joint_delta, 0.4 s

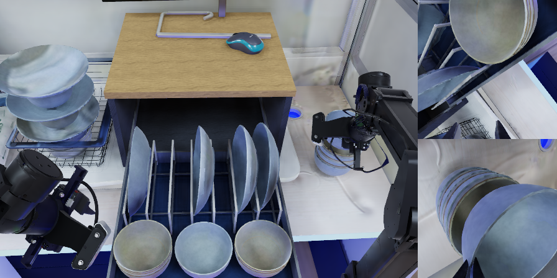R joints -12 80 66 -42 -1 -89, 360 -373 115, 50 -11 -86, 84 -18 51, 3. L joints -58 36 61 -78 -13 78, 121 198 185, 44 -39 -81, -60 54 -59, 29. Camera -255 10 741, 71 -5 -70, -6 -100 1

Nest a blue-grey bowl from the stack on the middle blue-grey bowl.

R575379613272508498497 L852586645547533586501
